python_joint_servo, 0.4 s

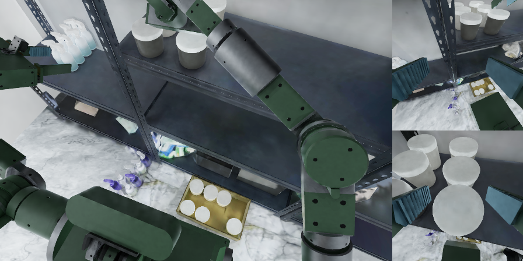R joints 45 112 -5 -39 95 82 56, 562 95 1159, 73 8 -68, 11 -99 -1, 86. L joints -59 24 -19 -127 -114 93 -54, 329 386 1154, 78 -28 -56, -34 -94 0, 86. Camera 37 -109 1578, 46 17 -87, 34 -94 0
right.servo_j([0.784, 1.952, -0.090, -0.672, 1.651, 1.425, 0.982])
right.gripper.move(0.086)
left.servo_j([-1.034, 0.415, -0.336, -2.225, -1.983, 1.622, -0.945])
left.gripper.move(0.086)

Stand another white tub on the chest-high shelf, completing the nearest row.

right.servo_j([0.810, 1.944, -0.049, -0.687, 1.644, 1.462, 0.987])
